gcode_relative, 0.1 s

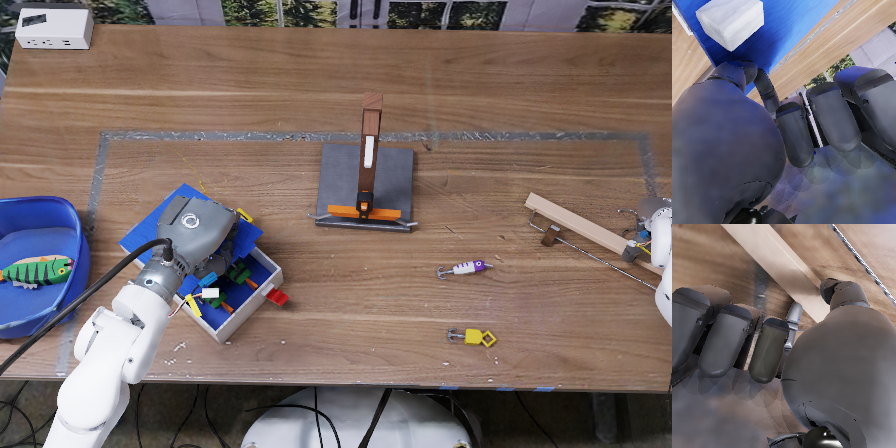R 512 -478 22, -33 -14 -93, -76 63 18, 23, tips -71 -145 225, -70 -178 227, -35 -148 128, -15 -150 123, 1 -156 118. L 475 202 175, 26 -7 -96, 96 -4 27, 0, tips -50 166 213, -50 171 214, -27 155 120, -5 155 118, 13 161 109. Camera 53 51 1195, 40 -1 -92, -1 -100 0

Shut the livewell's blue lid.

T1 G91 G1 X0.0 Y0.0 Z0.0 A0.0 B0.0 C0.0 S0.0
T2 G91 G1 X-4.1 Y-3.5 Z-10.5 A-0.1 B0.2 C-0.1 S0.0
